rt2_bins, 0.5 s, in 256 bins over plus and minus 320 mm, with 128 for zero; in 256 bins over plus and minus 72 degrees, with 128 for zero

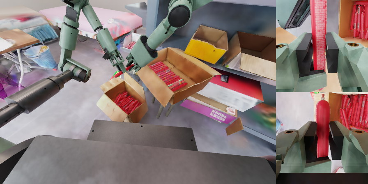R 539 88 547, 37 49 -79, -49 -62 -61, 14. L 509 127 545, -37 -49 -79, 49 62 -61, 15. Base. Head 5 52. Camera 108 5 876, 61 6 -79, 9 -100 0

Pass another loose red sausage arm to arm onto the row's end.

0 128 128 128 128 128 128 255 129 129 129 128 129 128 68 128 128 128 128 128
